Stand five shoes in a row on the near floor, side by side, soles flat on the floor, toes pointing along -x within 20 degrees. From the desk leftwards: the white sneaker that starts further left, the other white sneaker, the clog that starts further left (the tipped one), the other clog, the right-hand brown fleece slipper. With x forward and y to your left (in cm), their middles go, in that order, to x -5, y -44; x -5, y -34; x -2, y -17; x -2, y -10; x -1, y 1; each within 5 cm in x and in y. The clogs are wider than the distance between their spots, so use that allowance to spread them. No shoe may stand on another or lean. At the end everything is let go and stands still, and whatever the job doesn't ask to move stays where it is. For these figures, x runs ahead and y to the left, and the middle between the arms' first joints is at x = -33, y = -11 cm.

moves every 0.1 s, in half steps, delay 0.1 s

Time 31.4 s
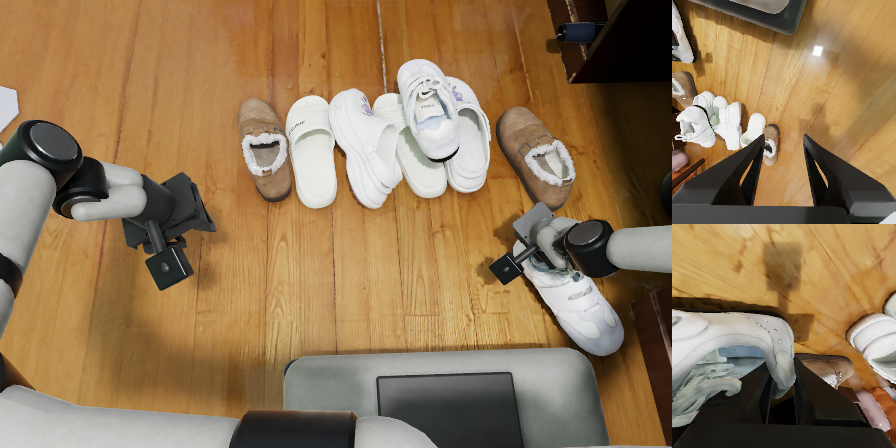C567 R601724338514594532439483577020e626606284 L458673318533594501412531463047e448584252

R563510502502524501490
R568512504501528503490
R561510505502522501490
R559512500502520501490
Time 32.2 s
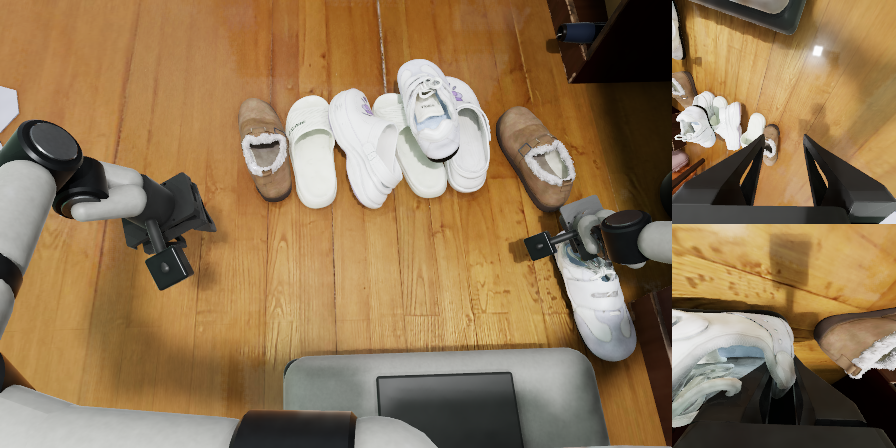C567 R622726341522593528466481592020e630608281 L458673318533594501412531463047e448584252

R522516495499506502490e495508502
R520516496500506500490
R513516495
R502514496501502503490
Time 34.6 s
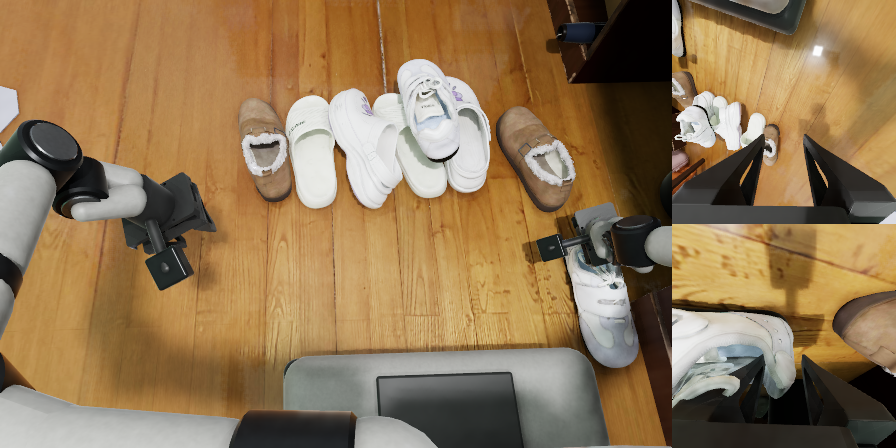C567 R630731339525593526475480595044e630612280 L458673318533594501412531463047e448584252

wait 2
R497490497
R494482493
R486460492
R492440492
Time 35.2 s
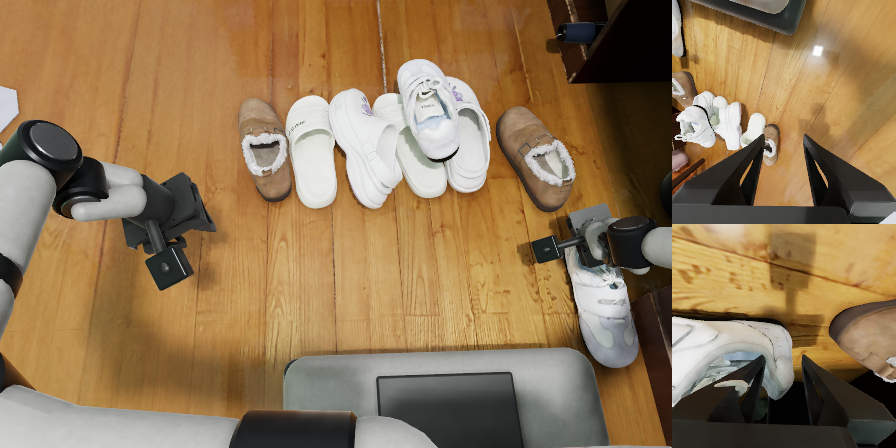C567 R626729338523594526473480594044e630610280 L458673318533594501412531463047e448584252

R475432506501502498507
R456436515498502499507
R442450522497502501509
R444462528497500501506
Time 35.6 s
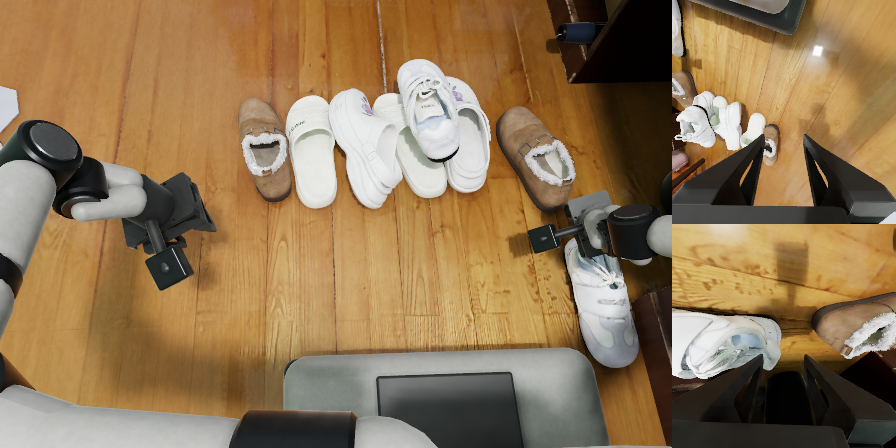C567 R620717340523593527474479594050e631602280 L458673318533594501412531463047e448584252

R435472528
R432472529497500503506
R430470534497500503506
R434470534
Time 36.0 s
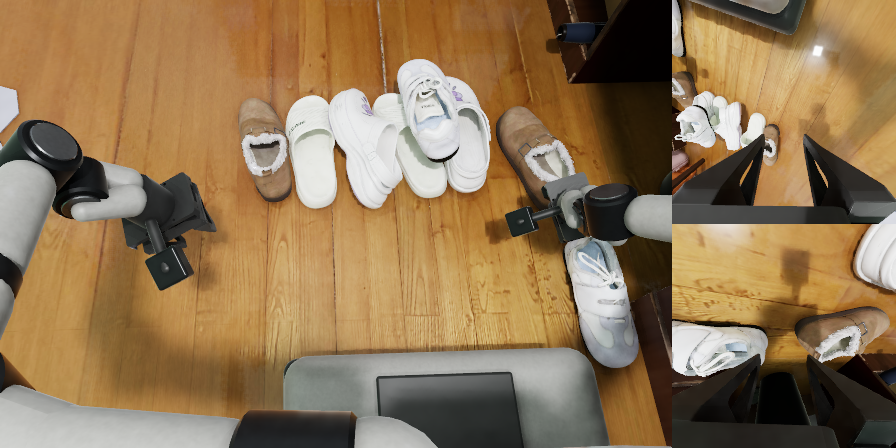C567 R609712345522594525473481594057e627600284 L458673318533594501412531463047e448584252

R435472532498500504506
R439474534498502504506
R443474534
R437472533498502504500
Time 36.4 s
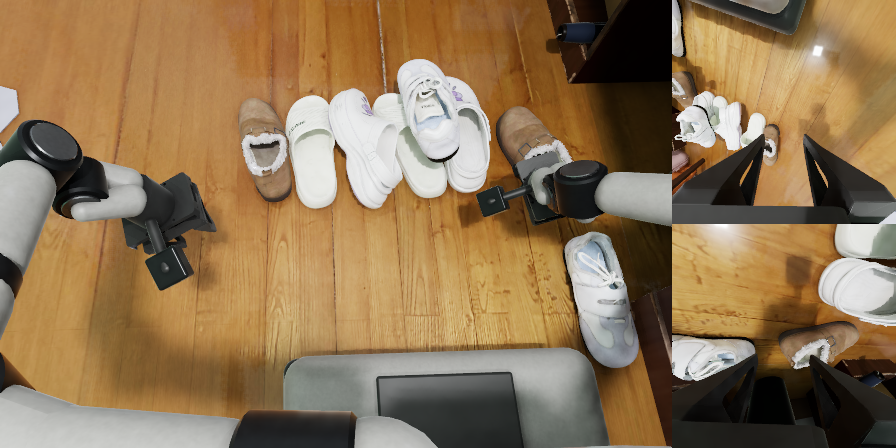C567 R597708351520595525473481594063e622600287 L458673318533594501412531463047e448584252

R435472532
R439472534498502504500e455492522
R438474531498502504500
R435470532498502504500
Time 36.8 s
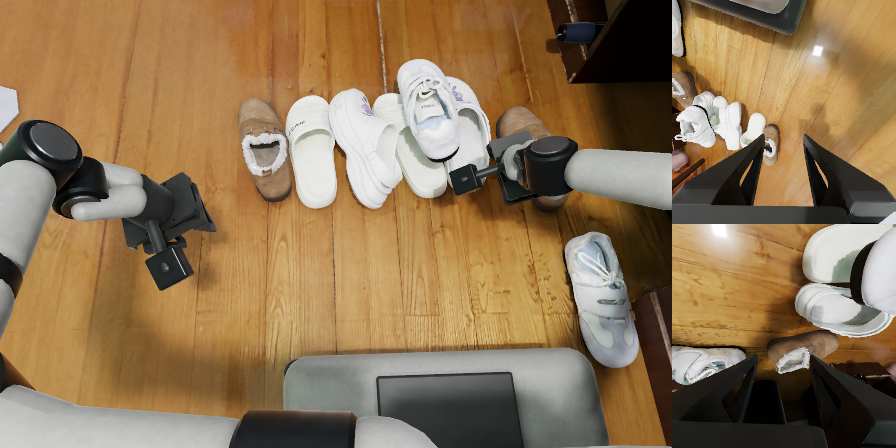C567 R583703359517595524474480595063e614600292 L458673318533594501412531463047e448584252

R432472529498502505500
R433472532498502505500
R436474531498502505500
R437476529
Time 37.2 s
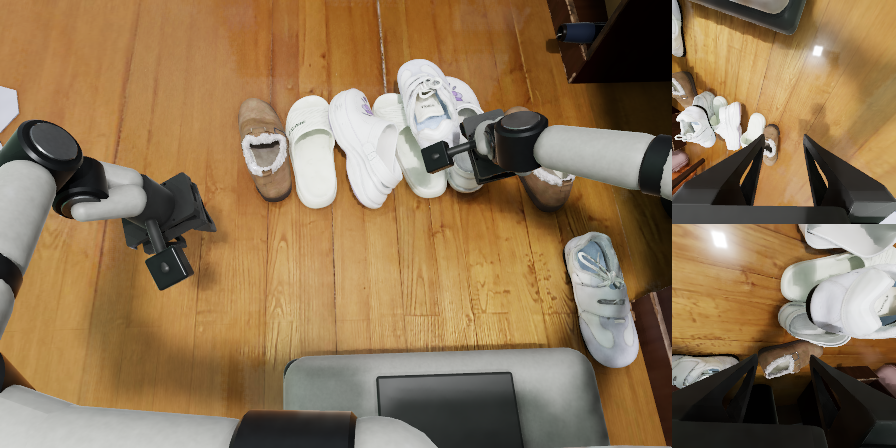C567 R570698365514596524476480595063e606600295 L458673318533594501412531463047e448584252

R458484516
R463488514498500504500
R467490516
R463488519498502504500
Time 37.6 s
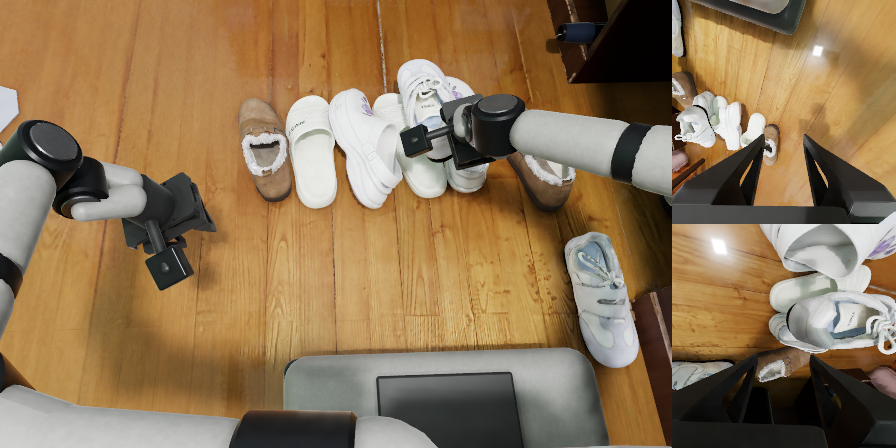C567 R563695369513596524477480595063e600600297 L458673318533594501412531463047e448584252

R461492509
R471496507498500504500
R481500503
R487502501
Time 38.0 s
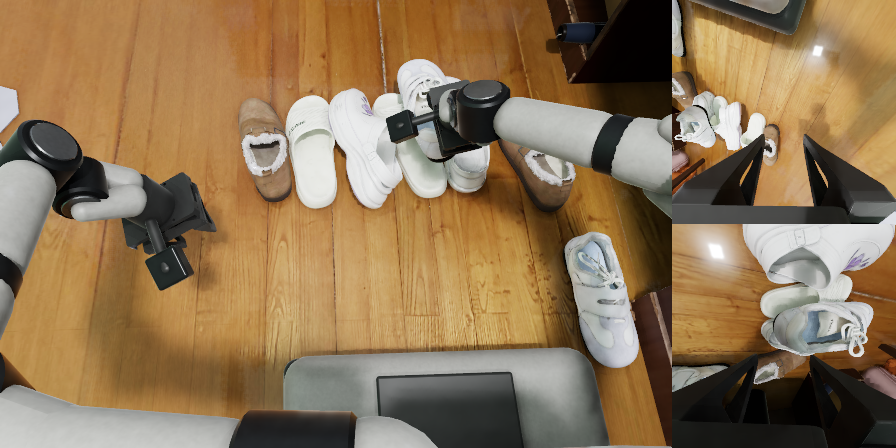C567 R556691373511596525478478595063e594601298 L458673318533594501412531463047e448584252

R485502500497500503500
R482502501
R484504502
R485504500
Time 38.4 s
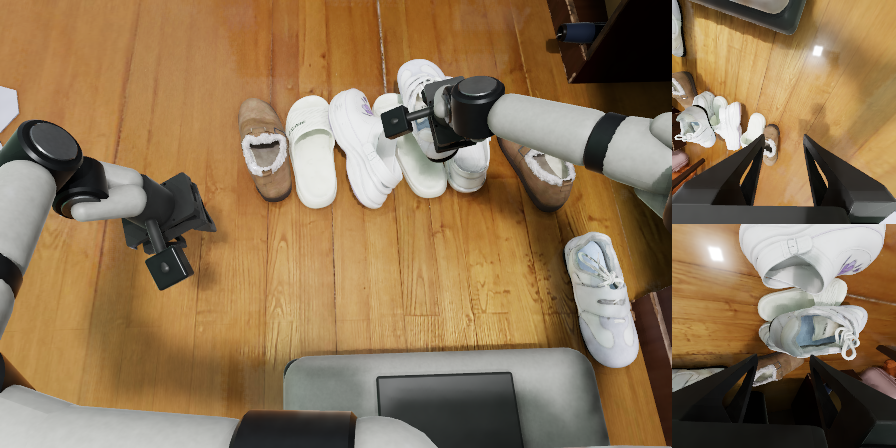C567 R554691375510596525479477595063e592601298 L458673318533594501412531463047e448584252

R488504497
R493504497
R497504497
R498504495
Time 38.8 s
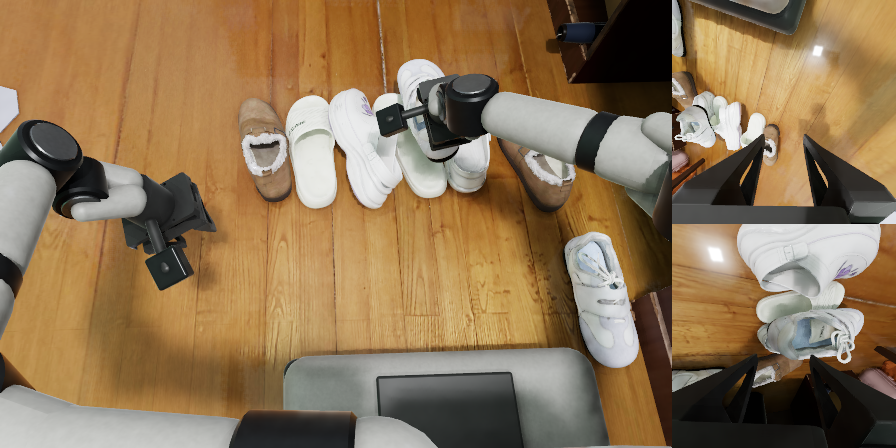C567 R552691376510596525478477595063e591601298 L458673318533594501412531463047e448584252

R497504492
R499504493
R498504495
hold
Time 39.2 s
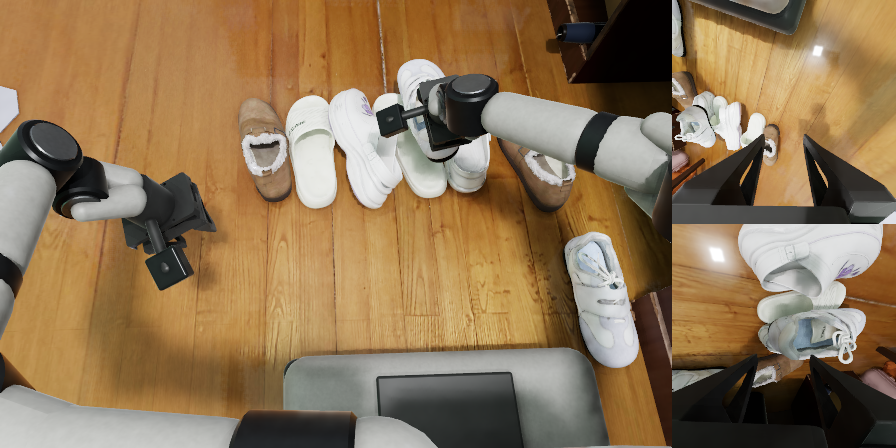C567 R552691375510596524479478595063e591602298 L458673318533594501412531463047e448584252

hold
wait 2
Re522522501
Re538546497
R504506495e544560495
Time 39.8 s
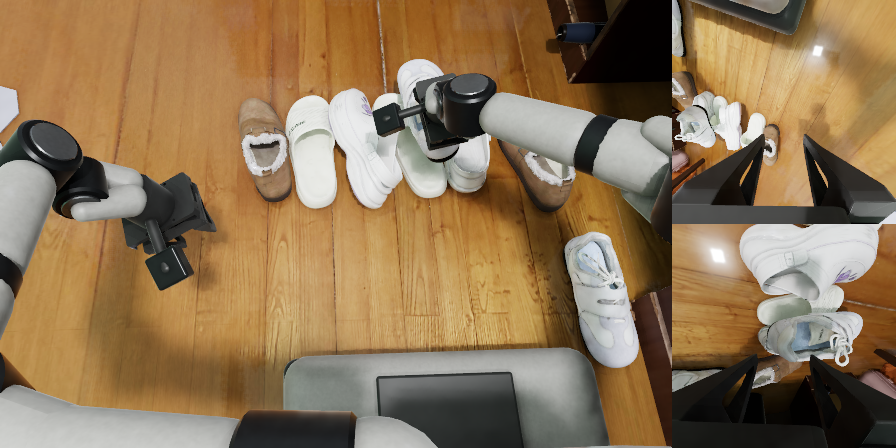C567 R549690375508597525477478595063e592604298 L458673318533594501412531463047e448584252

R523512497e543570491
R518506499497506501500e540576485
R499496497498504505500e532582482
R499496497498504504500e525584478
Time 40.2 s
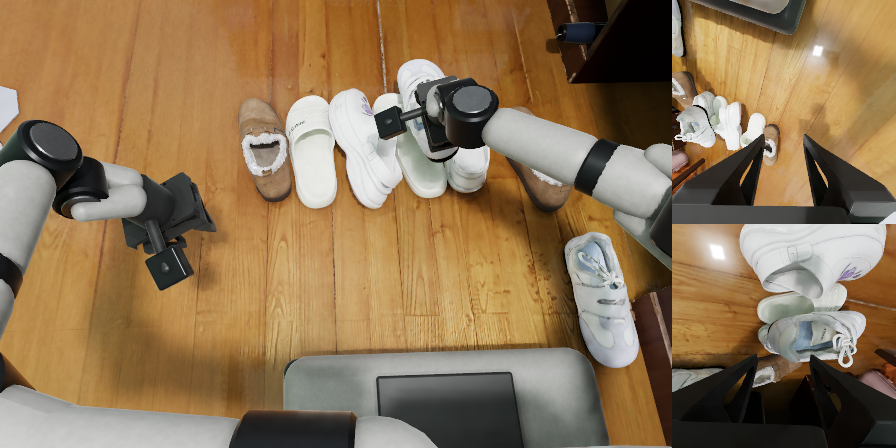C567 R551692375510597524476479595063e598614297 L458673318533594501412531463047e448584252

R511496500
R519492506502506501500
R514490508e512542488
R505494504e507538490
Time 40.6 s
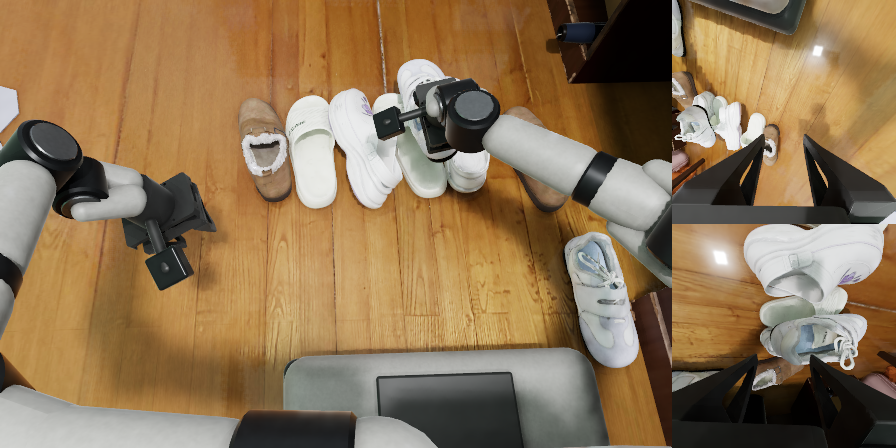C567 R551691375508597523478479595063e600620296 L458673318533594501412531463047e448584252

hold
R504498502
R502492505
R502496505
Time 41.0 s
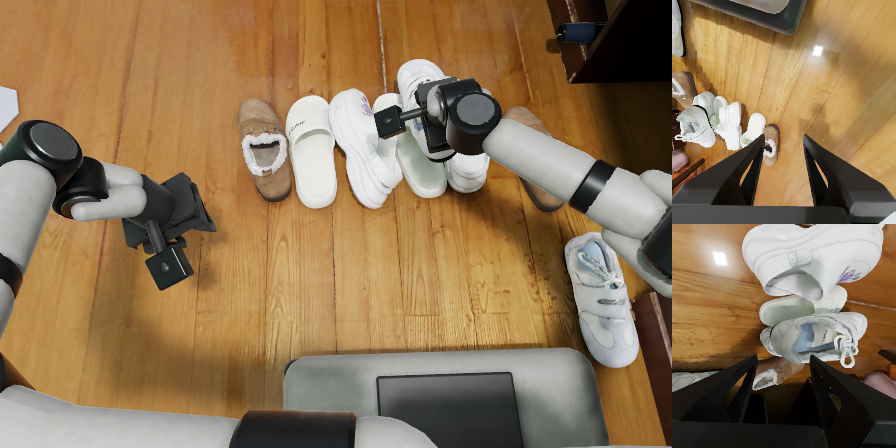C567 R551692374508597523479479595063e600623295 L458673318533594501412531463047e448584252

hold
hold
hold
hold
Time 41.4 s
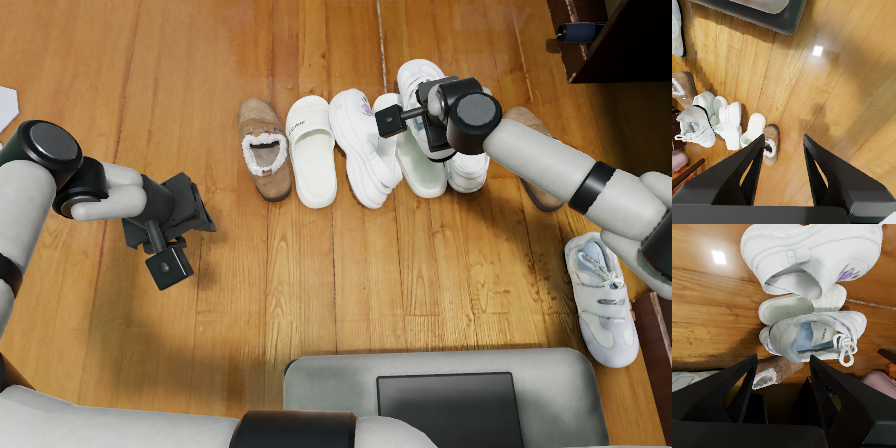C567 R551691375509597524479479595063e600624295 L458673318533594501412531463047e448584252

hold
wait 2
R501512503492502499500
R505524509486504498500
R508540512481506498500
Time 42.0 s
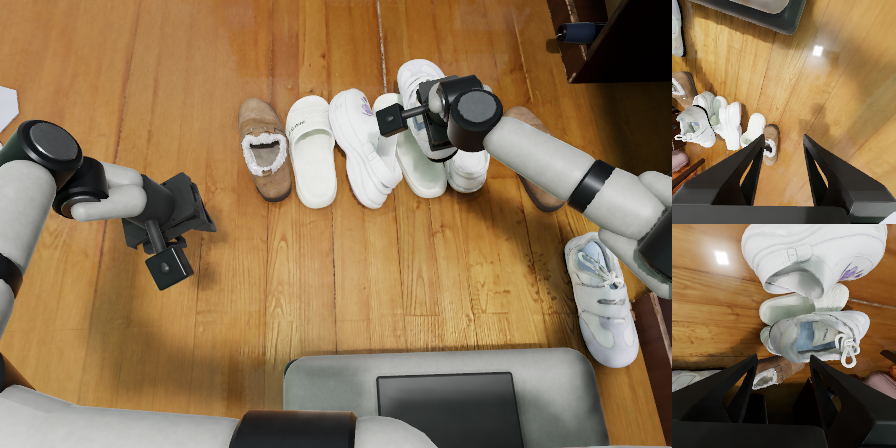C567 R553693376509598520480482596063e599624295 L458673318533594501412531463047e448584252

R501546513480504500500
R496548509488502501500
R492546503
R490538502
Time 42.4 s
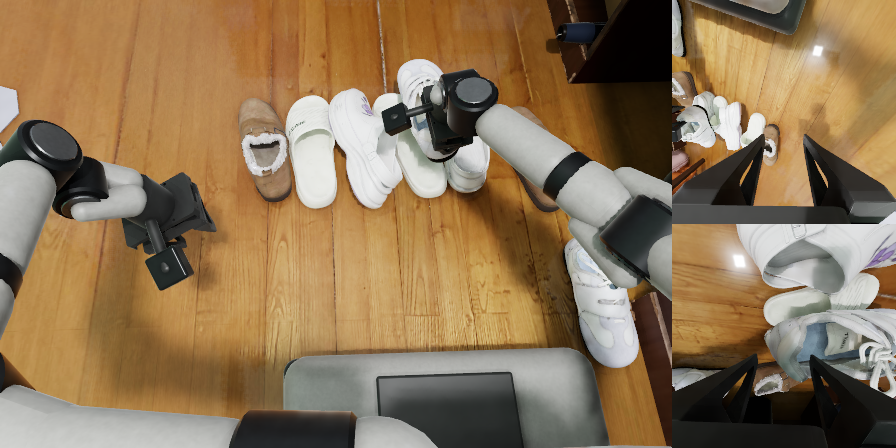C567 R555702378511599509483493598063e589624297 L458673318533594501412531463047e448584252

R495528502
R497514503500498500460
R495504502502498501460
R495498502502500501460
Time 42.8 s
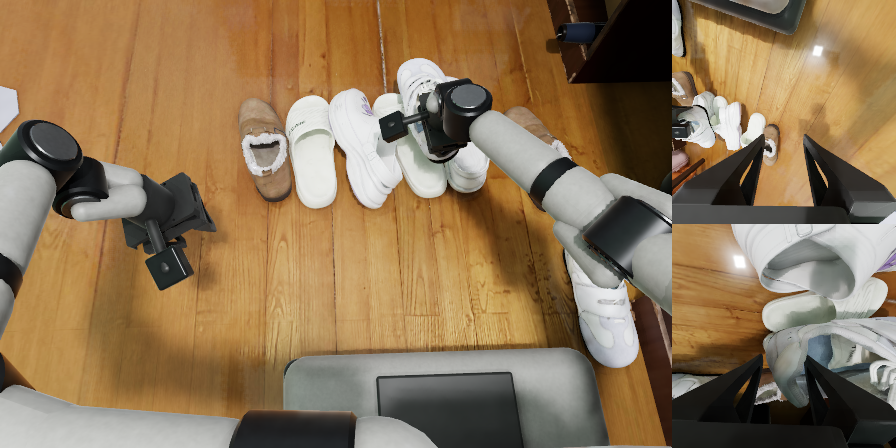C567 R555707378510599508482494598041e585624297 L458673318533594501412531463047e448584252

R500498504503502499469
R499496506503500499479
R500492509504500500481
R496490509504500500481
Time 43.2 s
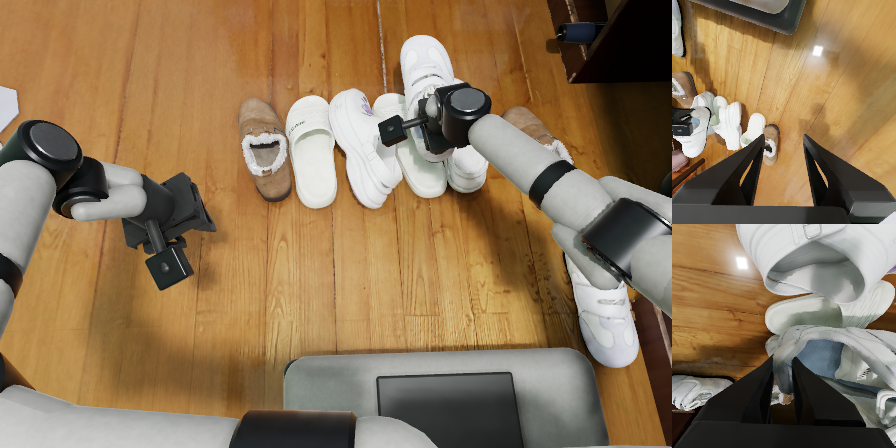C567 R555709377510599507482495598020e585625297 L458673318533594501412531463047e448584252

R499492508504500500481
R502480501
R501470492
R504452480
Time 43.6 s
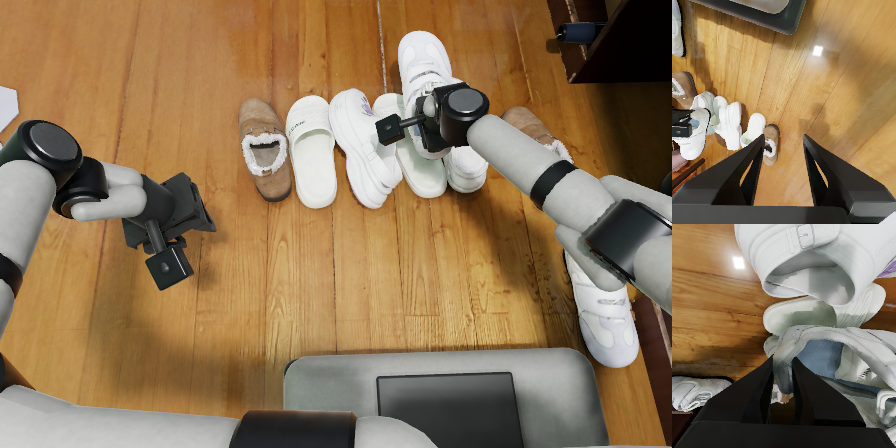C567 R552706377509599509481492598019e587625296 L458673318533594501412531463047e448584252

R517444472
R517452477
R515464485
R512484488
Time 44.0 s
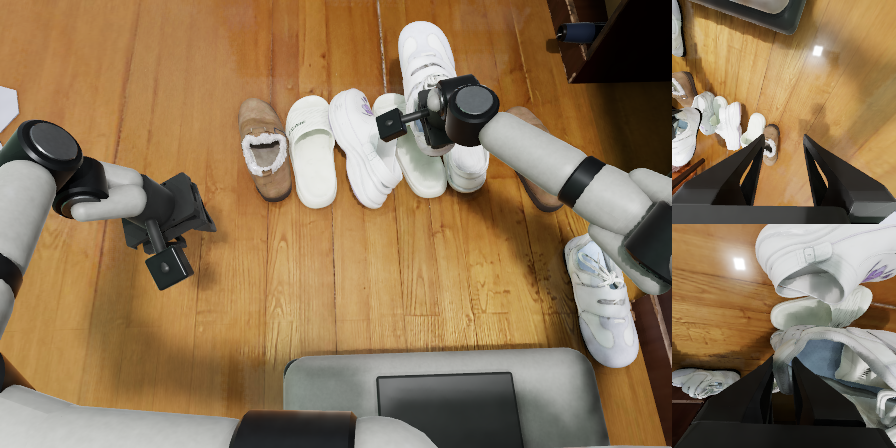C567 R553696373509599510481492598019e596624296 L458673318533594501412531463047e448584252

R510496493
R506502496
R504502495
R504502495
R504502495
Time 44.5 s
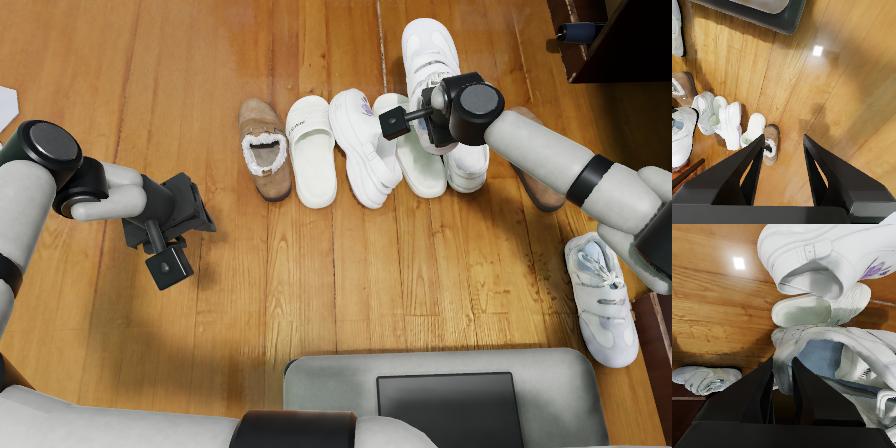C567 R553695372509599510481492598019e598623295 L458673318533594501412531463047e448584252

R503502497
hold
hold
hold
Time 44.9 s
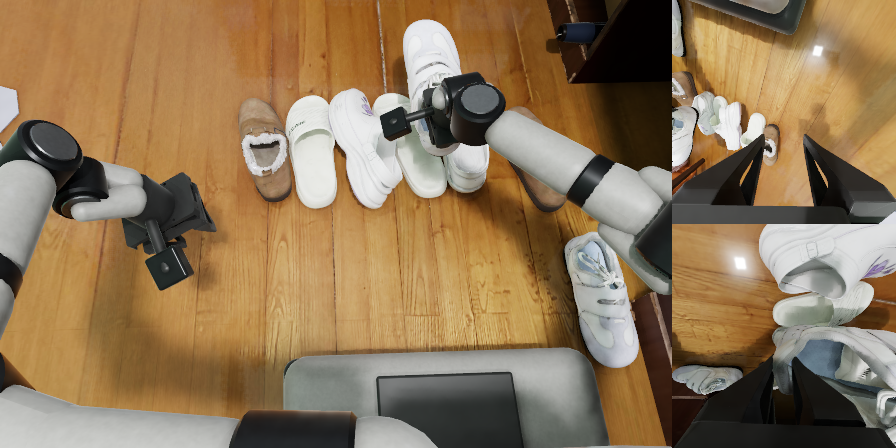C567 R554695372509599509482492598019e599623295 L458673318533594501412531463047e448584252

R502502496496496498490
R504504491494492495490
R509506484490480489490
R513508480486472487490
R521506479486468487490
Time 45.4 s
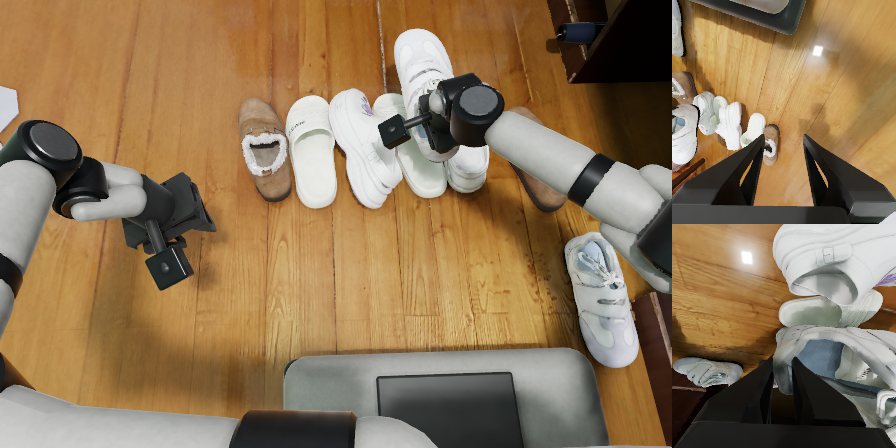C567 R554696368513599505472499596019e599621296 L458673318533594501412531463047e448584252

R524506476486466487490e514468504
R527504473487464490490e521464503
R523496477490462493490
R524496480494462499490
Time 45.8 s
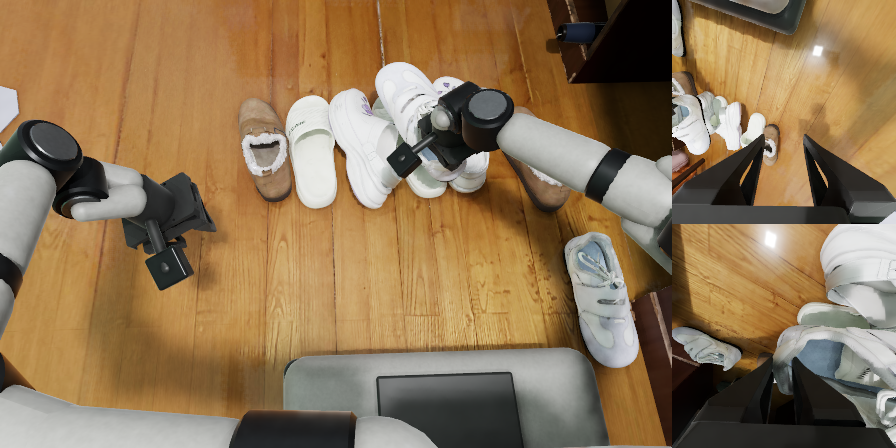C567 R558698361521598498449513585019e602617296 L458673318533594501412531463047e448584252

R524496476494460499490
R523500473495460502490
R523502473495460502490e533470491
R525506474496460505490e530470492
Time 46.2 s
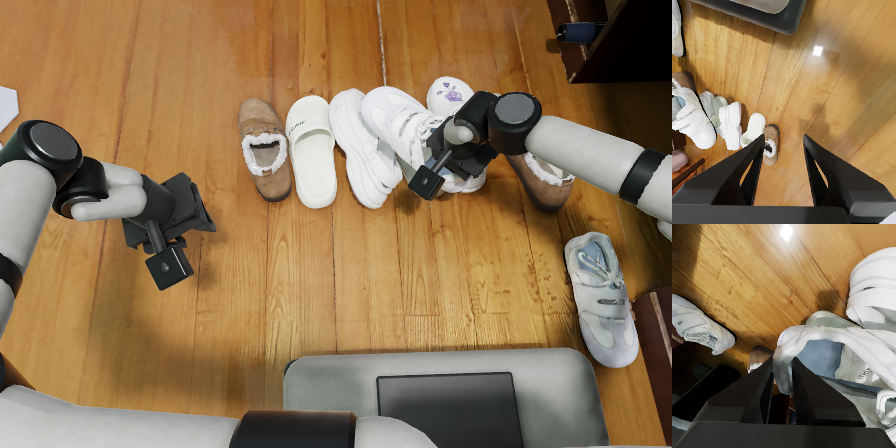C567 R562698356522598499430517569019e609614294 L458673318533594501412531463047e448584252

R526504476498460504490
R524508476498460505490
R525514474497460503490
R523524473495460502490
